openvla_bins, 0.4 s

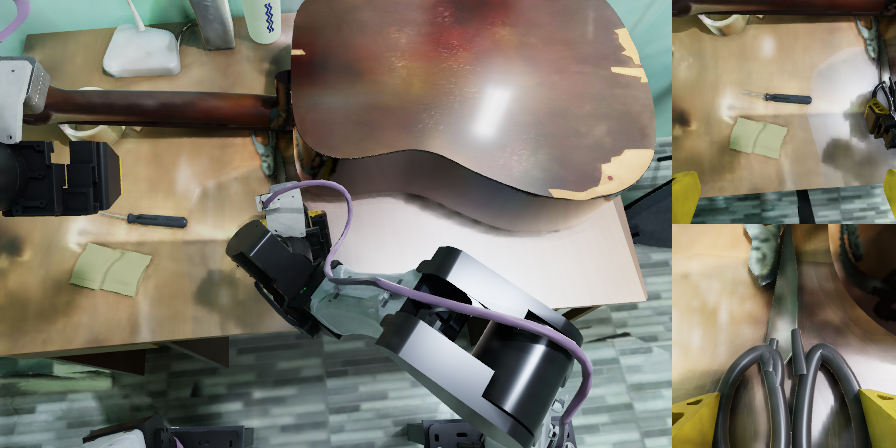R -77 -3 756, -14 -50 85, 98 -19 5, 67. L -278 -46 462, -3 -9 100, 100 -1 3, 94. Camera 716, 2 -37 -93

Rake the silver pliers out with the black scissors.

121 130 128 127 114 95 135 128 128 128 128 128 128 255
